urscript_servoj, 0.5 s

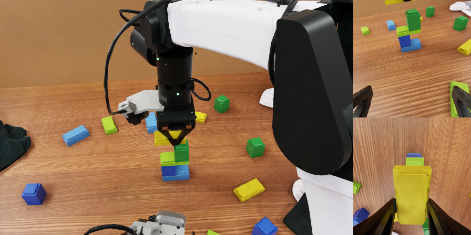R joints 31 115 103 -75 0 -60, 342 -44 144, 4 3 -100, 100 2 4, 30. L joints -87 93 29 6 -65 -50, 167 -15 82, 92 -17 -36, -22 -97 -9, 91. Camera -56 -36 543, 75 -3 -66, -6 -100 -3
servoj([0.5364, 2.0010, 1.8056, -1.3155, -0.0032, -1.0531]) # right
rq_move(173) # right
servoj([-1.5202, 1.6309, 0.5068, 0.0983, -1.1344, -0.8809]) # left
rq_move(7) # left

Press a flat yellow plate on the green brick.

servoj([0.5394, 1.9577, 1.8513, -1.3667, 0.0034, -1.0421]) # right
rq_move(203) # right
servoj([-1.4587, 1.6540, 0.4860, 0.2336, -1.1175, -0.7689]) # left
rq_move(6) # left
